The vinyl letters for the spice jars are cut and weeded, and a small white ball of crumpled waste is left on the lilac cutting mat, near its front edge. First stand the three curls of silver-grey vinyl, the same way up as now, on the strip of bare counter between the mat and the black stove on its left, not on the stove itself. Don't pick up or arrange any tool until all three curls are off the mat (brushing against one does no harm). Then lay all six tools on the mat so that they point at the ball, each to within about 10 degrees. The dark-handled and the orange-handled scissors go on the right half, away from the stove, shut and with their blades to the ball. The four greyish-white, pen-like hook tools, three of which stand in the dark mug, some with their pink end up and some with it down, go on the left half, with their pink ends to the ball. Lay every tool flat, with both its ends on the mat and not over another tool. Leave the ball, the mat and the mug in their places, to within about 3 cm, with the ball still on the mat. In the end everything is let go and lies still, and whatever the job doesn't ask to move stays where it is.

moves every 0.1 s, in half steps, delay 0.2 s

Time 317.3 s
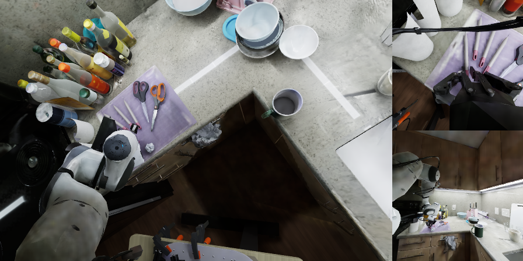C573 R374708281458589517537500593024e433570197

R541422487
R564390476
R583372464
R600376451
R612388442
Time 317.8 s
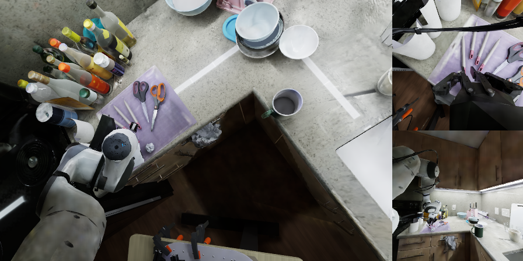C573 R379697281457589517537500593024e436564189

R618400438
R622406438
R620408439
R619408441
R584434456
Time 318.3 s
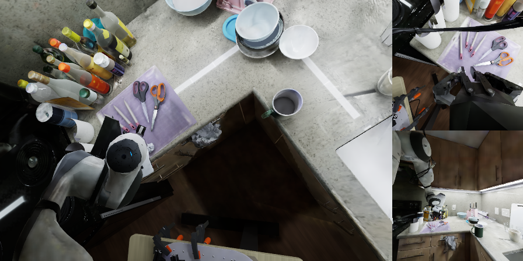C573 R399678273457589517538501593024e439553168

R551460470
R522486480
R508502490498496495500
R506506496
R504504499
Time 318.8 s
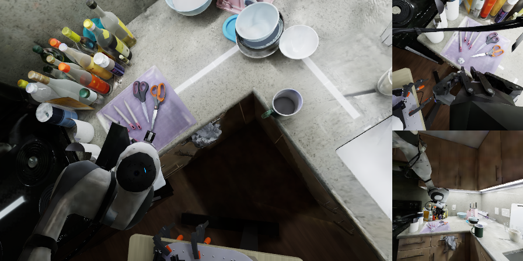C573 R409669267457589518538500592024e439550155

R504504501
R503502503
R503502503
R501500504
R501500504
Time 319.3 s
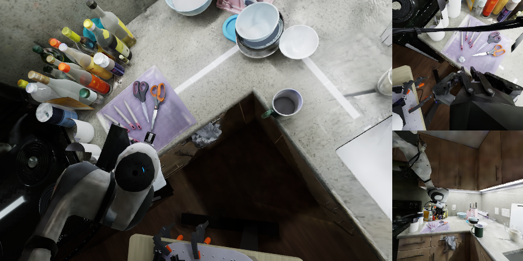C573 R410669266459589517536499593024e439550155

R501500504
R498500506
R498500506
R498500506
R496500505
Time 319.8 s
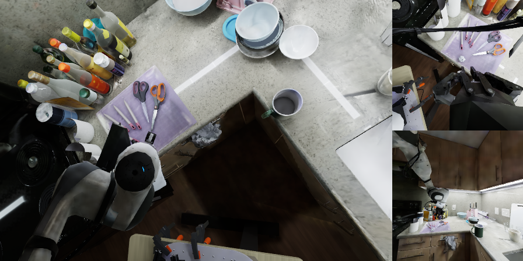C573 R410670266459590516537500593024e439550155

R497500503
hold
hold
hold
hold
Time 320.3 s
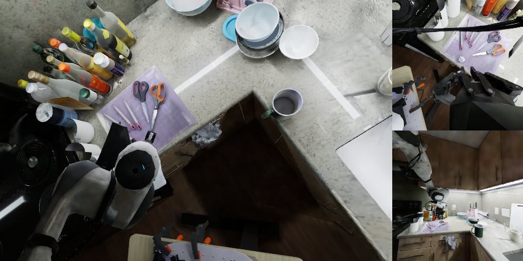C573 R410670267458590516537500593024e439550155

hold
hold
hold
hold
hold
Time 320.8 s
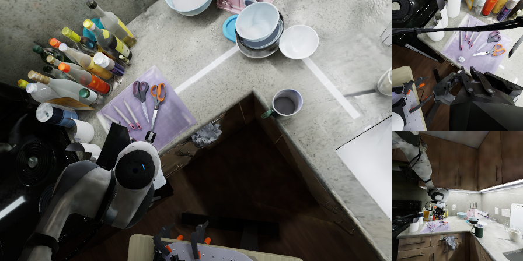C573 R410670267458590516537500593024e439550155

hold
hold
hold
hold
hold
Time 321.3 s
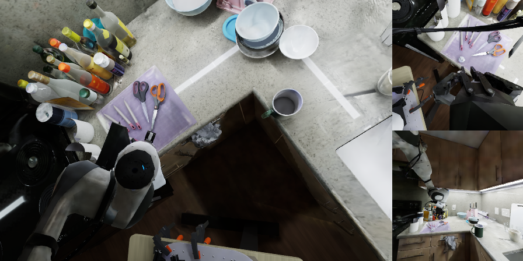C573 R410670267458590516537500593024e439550155

done
